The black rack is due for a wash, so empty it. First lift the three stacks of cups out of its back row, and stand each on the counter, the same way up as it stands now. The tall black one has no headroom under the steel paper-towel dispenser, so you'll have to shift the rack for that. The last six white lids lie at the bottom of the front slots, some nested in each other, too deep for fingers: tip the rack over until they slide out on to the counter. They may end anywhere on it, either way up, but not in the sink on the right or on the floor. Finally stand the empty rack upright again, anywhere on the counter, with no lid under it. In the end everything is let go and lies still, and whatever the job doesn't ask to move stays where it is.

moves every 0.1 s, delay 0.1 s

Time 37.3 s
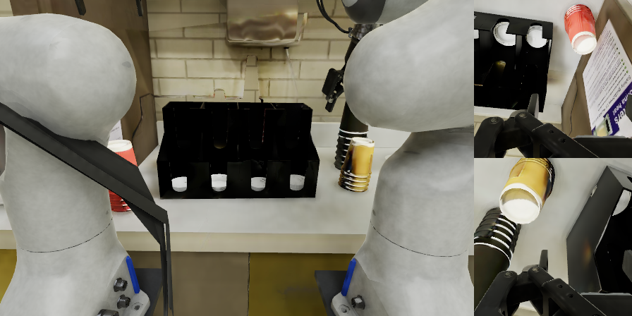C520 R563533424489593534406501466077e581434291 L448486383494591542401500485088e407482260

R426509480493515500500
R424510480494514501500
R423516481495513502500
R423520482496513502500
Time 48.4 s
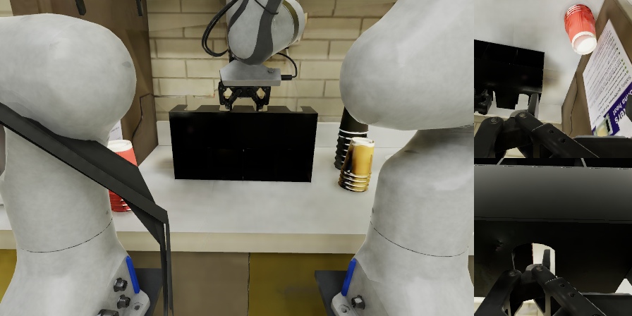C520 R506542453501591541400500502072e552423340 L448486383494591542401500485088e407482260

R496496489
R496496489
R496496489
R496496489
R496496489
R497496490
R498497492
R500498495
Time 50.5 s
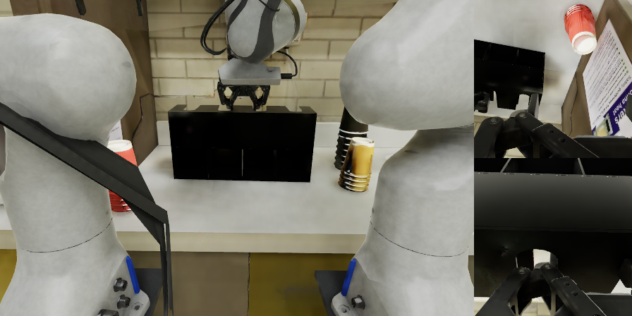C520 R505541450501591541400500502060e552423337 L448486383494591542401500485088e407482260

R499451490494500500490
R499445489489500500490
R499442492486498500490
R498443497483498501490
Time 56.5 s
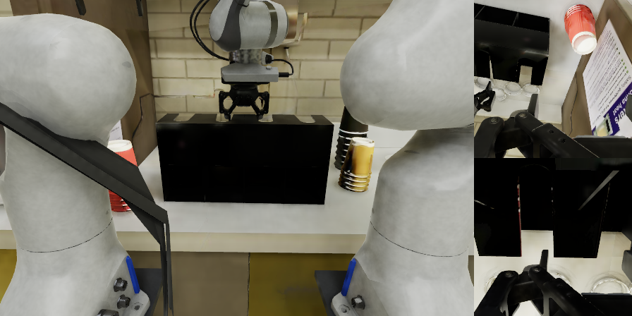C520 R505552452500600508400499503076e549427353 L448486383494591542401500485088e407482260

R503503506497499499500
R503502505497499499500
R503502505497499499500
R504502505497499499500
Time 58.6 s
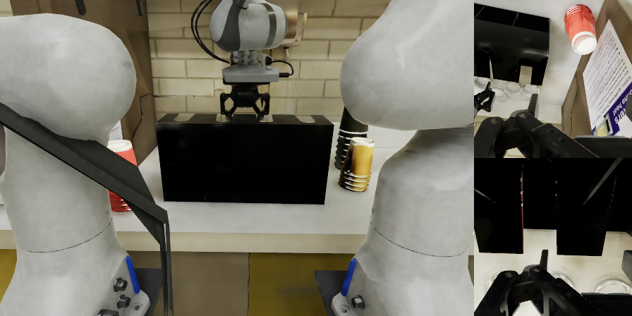C520 R507553453501600505400500502076e548428357 L448486383494591542401500485088e407482260

R499536500
R499534503
R500530503503501501500
R500523503503501501500
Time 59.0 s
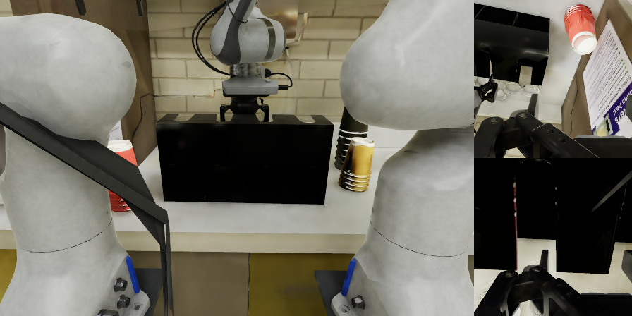C520 R506562453501600502400500501076e547430362 L448486383494591542401500485088e407482260

R500517503504502500500
R500511502504502500500
R500506502504502500500
R499503501503502501460
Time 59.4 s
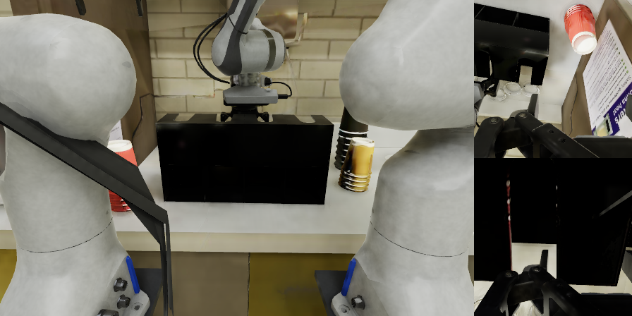C520 R507567453500600502400500501076e547432365 L448486383494591542401500485088e407482260

R500502501503502501460
R500502501503502501460
R499502501503501501460
R499502501503501501460
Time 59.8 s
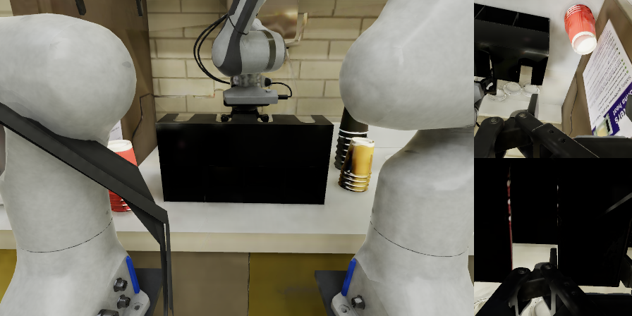C520 R507567453500600502400500502059e547432365 L448486383494591542401500485088e407482260

R499502501503501501460
R499491498504501501460
R499480494505501501490
R499464491505501501490
R500447487505501501490
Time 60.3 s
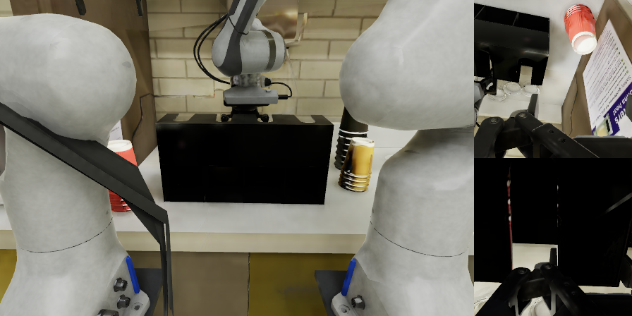C520 R507567453500600503400500501060e547432364 L448486383494591542401500485088e407482260

R502431486505501500490
R504420485504501501490
R505415482504501501490
R505413479504501501490
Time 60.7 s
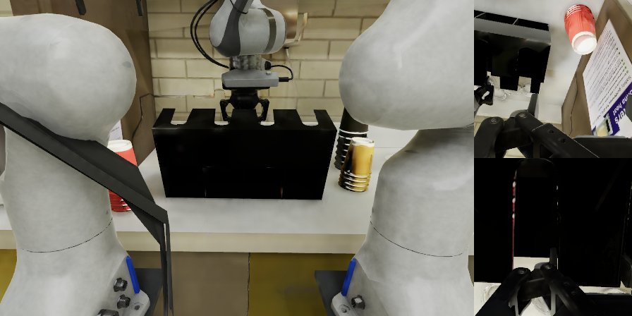C520 R507550451501600504400501502059e549427353 L448486383494591542401500485088e407482260

R504423472508500501490
R502432466512500501490
R502452466518500501490
R503468467522501501490
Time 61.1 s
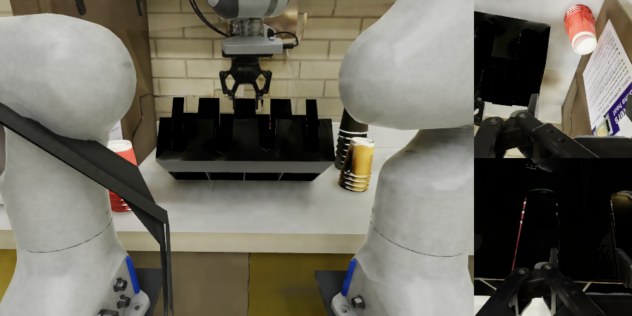C520 R507534445501600509400501501059e551423340 L448486383494591542401500485088e407482260

R503478474526502502490e516499426
R500500500500500500490
R500500500
R499494503
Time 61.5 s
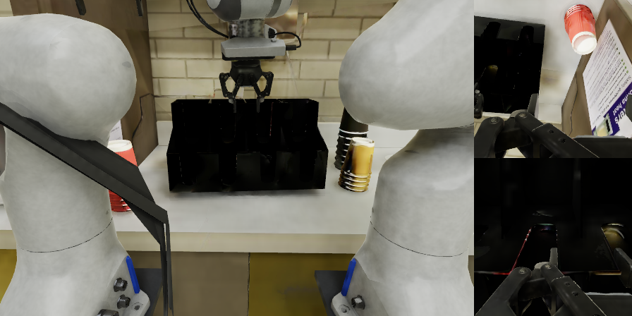C520 R508537439503600508400503500059e552423335 L448486383494591542401500485088e407482260

R497490507
R496489506
R496489505
R496489505
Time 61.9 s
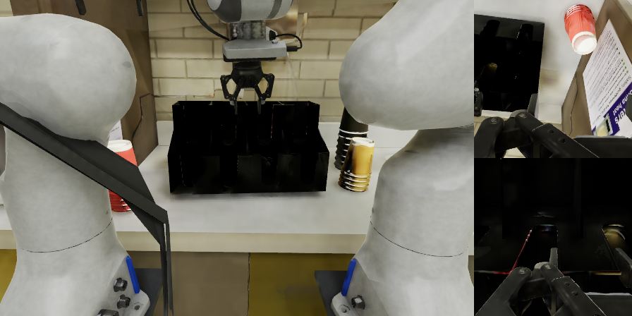C520 R508538440503600508400503499059e552423336 L448486383494591542401500485088e407482260

R496489505
R496491502503500501490
R496492499505500502490
R496495496507499503490
R497497493509499504490
R497497491510499504490
R499496490511499504490
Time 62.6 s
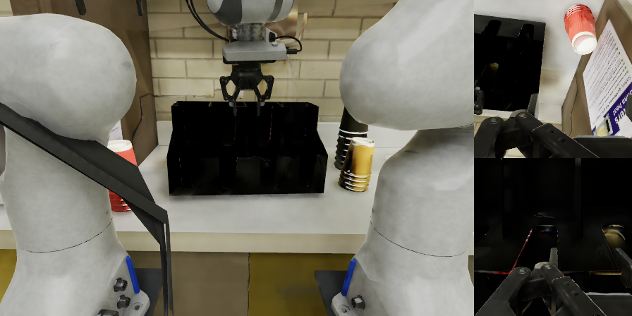C520 R507539439502599511400502498059e552423335 L448486383494591542401500485088e407482260

R499495492509500504490
R499494495508500503490
R498492498507500503517
R498492499506501503517
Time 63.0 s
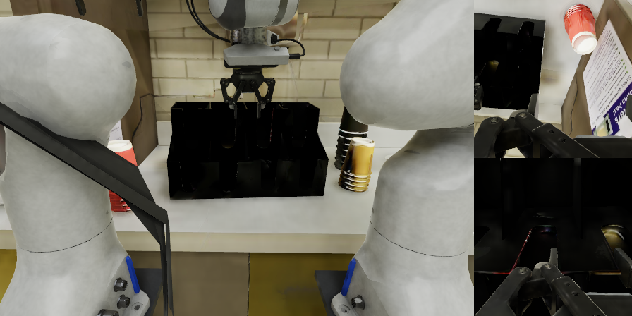C520 R508540437501599514400501497059e553422332 L448486383494591542401500485088e407482260

R498492499505501502517
R499494497504501502510
R500485494503501502500
R500476491503501502500
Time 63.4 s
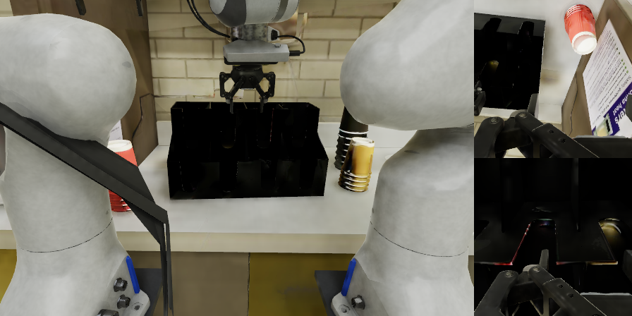C520 R507536438500599517400500497075e553422329 L448486383494591542401500485088e407482260

R503462485505501501500
R506452478506502501500
R513448469513503501500
R518448462518504502500
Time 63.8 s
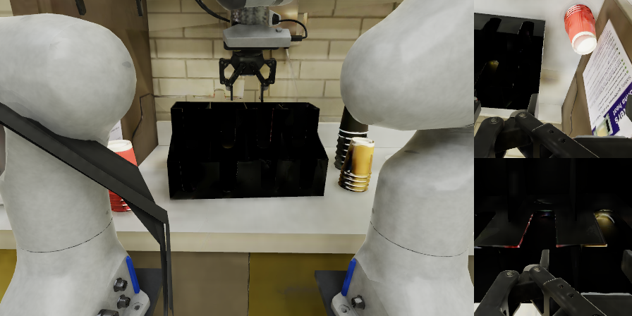C520 R507524437500597523400500497075e556423318 L448486383494591542401500485088e407482260

R521460460519505502500
R522470460518505501500
R518485471514504500500
R513497481509503500500
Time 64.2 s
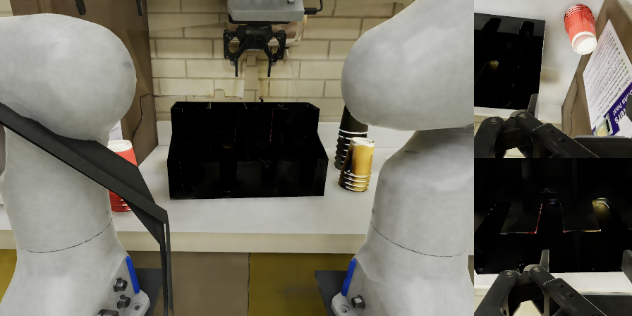C520 R511512429499593536400499500075e560426301 L448486383494591542401500485088e407482260

R508505490506503500500
R505508496504502500500
R502509499503502501500
R501508500503502501500
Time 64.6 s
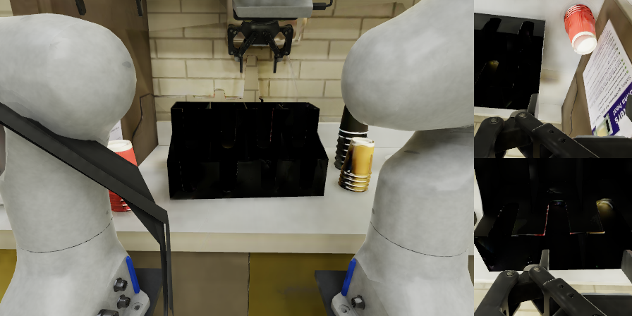C520 R513510425500592539400500501075e562429293 L448486383494591542401500485088e407482260

R501507500503502501500
R501507501504502501500
R501507501504502501500
R501507500503502500500
R501507500503501500500
R501507500503501500500
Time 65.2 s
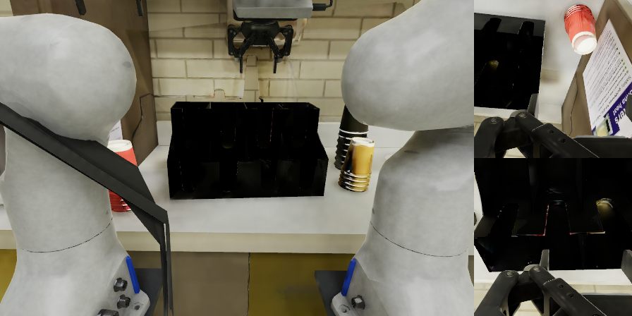C520 R513510426500592539400499501075e562429293 L448486383494591542401500485088e407482260

R501507500503501500500
R501507500503501500500
R501507500503501500500
R501506500503501500500
R501504500
hold
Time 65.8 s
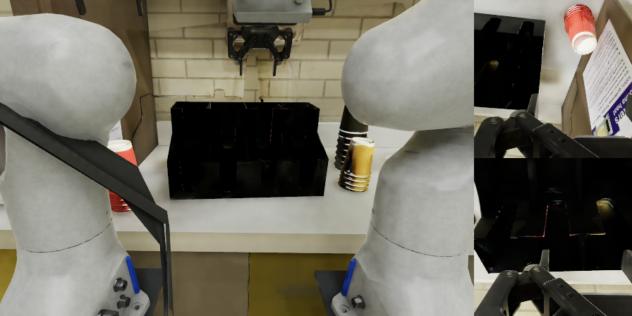C520 R513512426500591541400499501075e562429293 L448486383494591542401500485088e407482260

R502499500
R502498500
R502498500
hold
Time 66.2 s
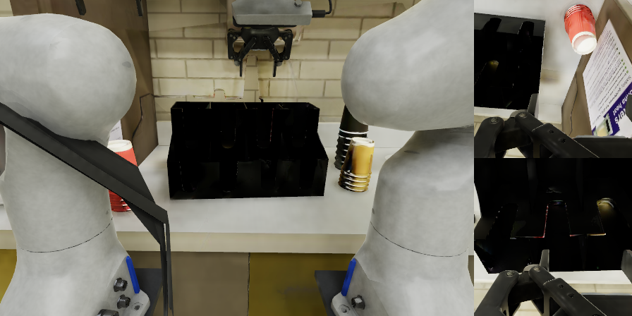C520 R513512426500591541400499501075e562430293 L448486383494591542401500485088e407482260

hold
hold
hold
hold
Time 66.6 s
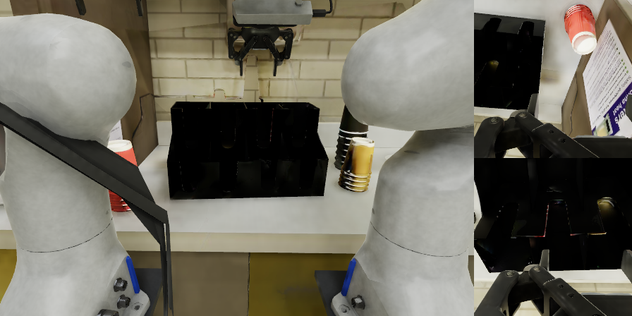C520 R513512425500591542400499502075e562430292 L448486383494591542401500485088e407482260

hold
hold
hold
hold
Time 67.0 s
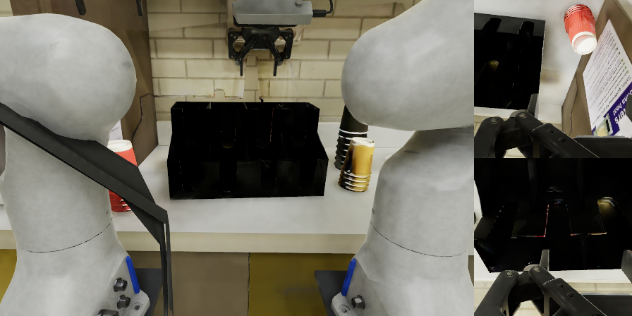C520 R513512425500591542400499502075e562430292 L448486383494591542401500485088e407482260

hold
hold
hold
hold
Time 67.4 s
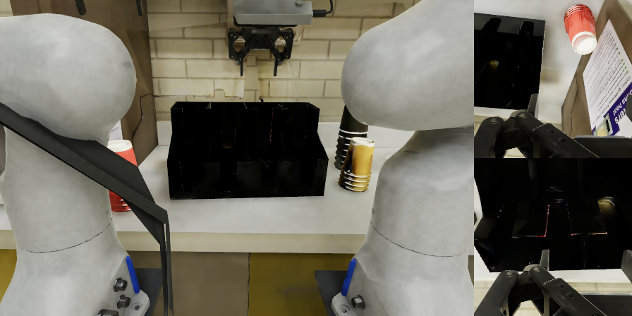C520 R513512426500591542400499502075e562430292 L448486383494591542401500485088e407482260

hold
hold
hold
hold
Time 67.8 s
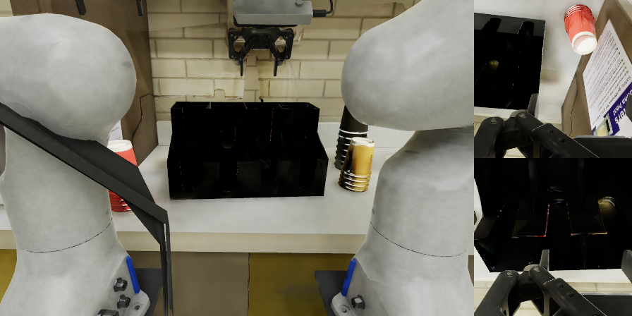C520 R513512426500591542400499502075e562430292 L448486383494591542401500485088e407482260

done
